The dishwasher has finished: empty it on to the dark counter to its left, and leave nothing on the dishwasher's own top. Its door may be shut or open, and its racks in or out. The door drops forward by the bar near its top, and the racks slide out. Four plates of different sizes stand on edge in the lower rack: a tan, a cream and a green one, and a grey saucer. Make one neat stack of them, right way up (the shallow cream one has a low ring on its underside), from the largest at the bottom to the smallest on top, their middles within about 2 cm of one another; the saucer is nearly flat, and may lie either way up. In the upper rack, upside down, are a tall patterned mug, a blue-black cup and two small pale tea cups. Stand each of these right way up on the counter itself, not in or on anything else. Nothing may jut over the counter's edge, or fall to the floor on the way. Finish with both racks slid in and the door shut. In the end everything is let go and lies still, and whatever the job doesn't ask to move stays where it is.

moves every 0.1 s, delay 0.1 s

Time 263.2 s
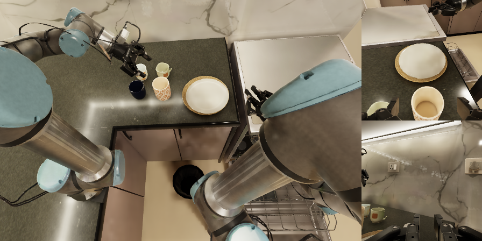C564 R564660361464489593593509537025 L455656389569571487482500402088

R607495473502535558500
R610504462505536557500
R618513450507539560500
R593514457506531547500
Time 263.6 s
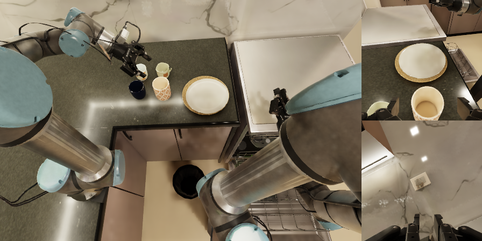C564 R587658355498478598587548513025 L455656389569571487482500402088

R592521447508532547500
R588528439510533545500
R588534429511535546500
R584540422512536545500
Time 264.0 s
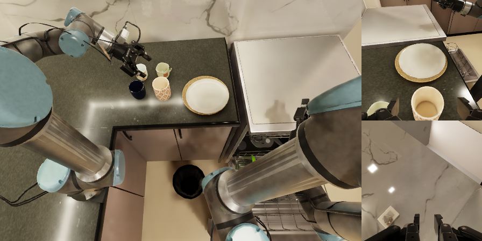C564 R613663340539478590557582495025 L455656389569571487482500402088

R574542420513535542500
R561541423512532537500
R548538431511528531500
R535532443509523524500
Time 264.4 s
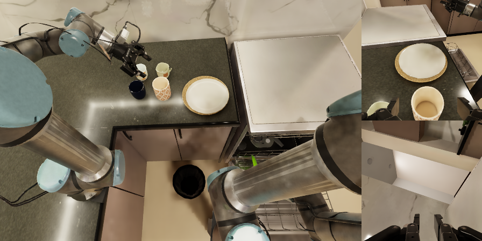C564 R629671323565486574528596493025 L455656389569571487482500402088

R523524458506516517500
R514516473504510511500
R507510484502506506500
R504506492501503503500
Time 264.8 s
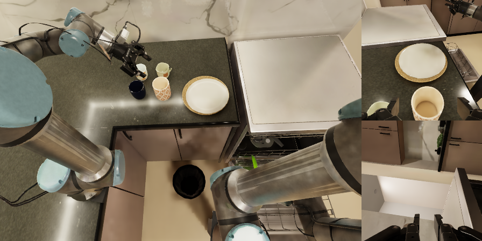C564 R635678311578494562511599496025 L455656389569571487482500402088

R501503497
R501502499
hold
hold
